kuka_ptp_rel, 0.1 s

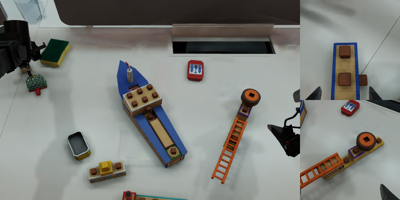R joints -20 66 53 -36 -37 -38, 323 -305 189, 65 40 -64, 53 -85 1, 87. L joints 7 143 119 -21 -21 -22, 624 443 42, 56 45 -70, 61 -79 -1, 50. Camera -3 -8 719, 57 2 -82, 3 -100 0

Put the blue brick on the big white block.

R: GRIP(88.6)
L: PTP_REL {A1 -0.03, A2 -0.18, A3 -0.13, A4 -0.01, A5 -0.07, A6 -0.10}
L: GRIP(51.3)
